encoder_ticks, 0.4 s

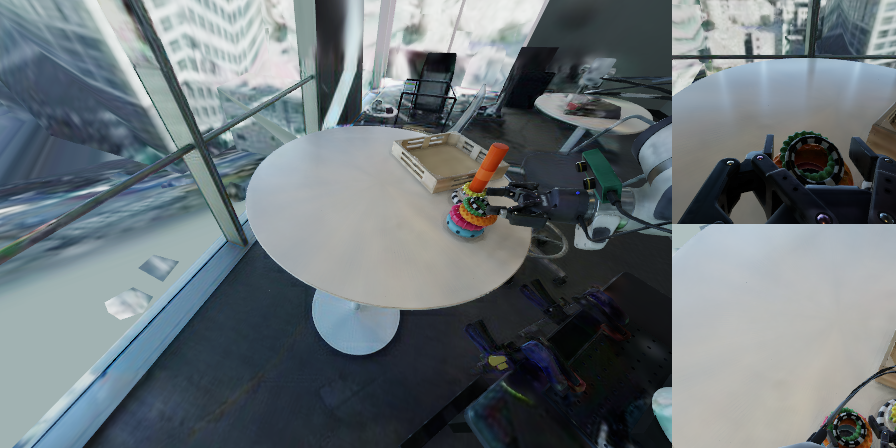R joints -18 12 -11 -156 112 107 15, 474 -23 114, 78 58 -25, 59 -80 -1, 74. Camera 279 510 466, 60 -34 -72, -47 -88 2
1845,2188,1927,276,3321,3269,2221,74

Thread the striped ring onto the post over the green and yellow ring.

1849,2214,1933,296,3326,3281,2207,75
